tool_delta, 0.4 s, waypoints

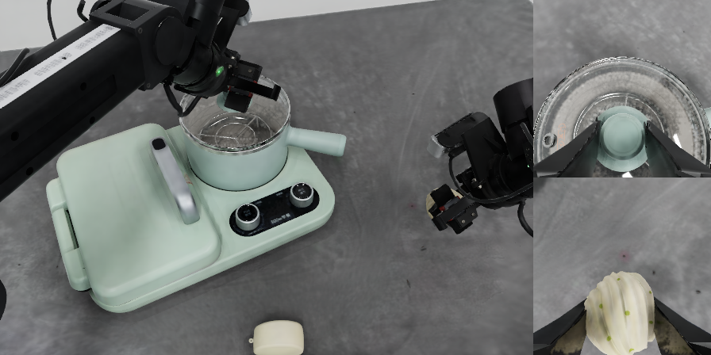R 253 554 377, -24 91 33, 81 0 58, 44. L -45 440 485, 26 79 56, 91 0 -42, 30. Camera 620, 0 79 61, 100 0 0

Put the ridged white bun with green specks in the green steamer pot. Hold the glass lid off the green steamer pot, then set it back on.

R544481465500498503456 L510486476501502499470
